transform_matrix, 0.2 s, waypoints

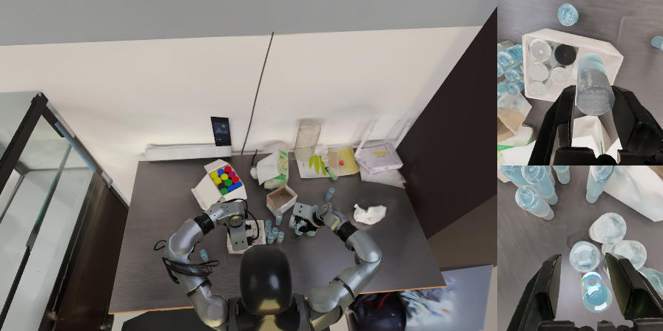R 317 -162 106, 15 39 -91, 92 -38 -1, 40. L 269 83 163, -2 0 -100, -15 99 0, 30. Camera -84 49 1092, 57 -1 -82, -3 -100 0
right matrix: 0.354 0.923 0.151 0.317 0.837 -0.385 0.389 -0.162 0.417 -0.011 -0.909 0.106; gripper: 0.040
left matrix: -0.988 -0.152 -0.019 0.269 -0.152 0.988 -0.004 0.083 0.020 -0.001 -1.000 0.163; gripper: 0.030

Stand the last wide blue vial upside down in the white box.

right matrix: 0.355 0.921 0.159 0.318 0.837 -0.389 0.384 -0.163 0.416 -0.004 -0.909 0.090; gripper: 0.039
left matrix: -0.988 -0.153 -0.020 0.268 -0.153 0.988 0.004 0.082 0.019 0.007 -1.000 0.146; gripper: 0.018
